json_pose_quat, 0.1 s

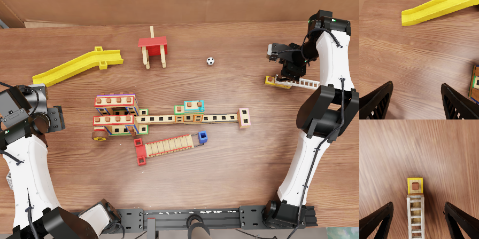R 487 -336 83, 11 23 -97, 97 -25 5, 65. L 300 429 170, 49 29 -82, 22 -95 -21, 65. Camera 27 32 872, 34 0 -94, -2 -100 -1
{"right": {"position": [0.487, -0.336, 0.083], "rotation": [0.061, -0.783, -0.609, -0.115], "gripper": 0.065}, "left": {"position": [0.300, 0.429, 0.170], "rotation": [0.131, -0.951, -0.077, -0.268], "gripper": 0.065}}

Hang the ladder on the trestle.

{"right": {"position": [0.484, -0.331, 0.061], "rotation": [0.079, -0.779, -0.613, -0.101], "gripper": 0.066}, "left": {"rotation": [0.131, -0.952, -0.076, -0.268]}}
